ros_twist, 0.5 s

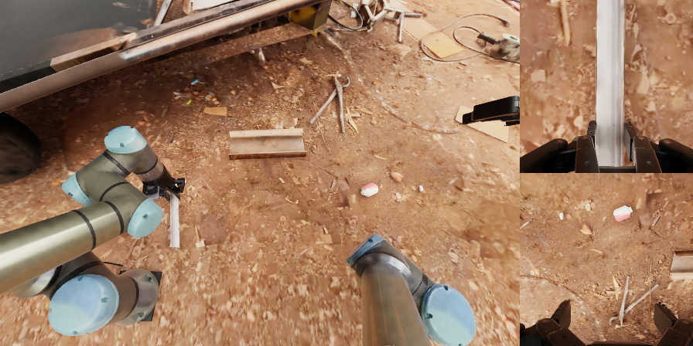R 371 -458 417, 46 1 -89, -1 100 1, 88. L 316 327 52, -10 -2 -99, -23 97 1, 31. Camera 70 4 759, 44 1 -90, 2 -100 0

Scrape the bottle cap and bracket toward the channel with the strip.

right_twist: {linear: {x: 0.000, y: 0.000, z: 0.000}, angular: {x: 0.00, y: 0.00, z: 0.00}}
right_gripper: {position: 0.088}
left_twist: {linear: {x: 0.131, y: 0.160, z: 0.001}, angular: {x: 0.00, y: 0.00, z: -1.15}}
left_gripper: {position: 0.000}
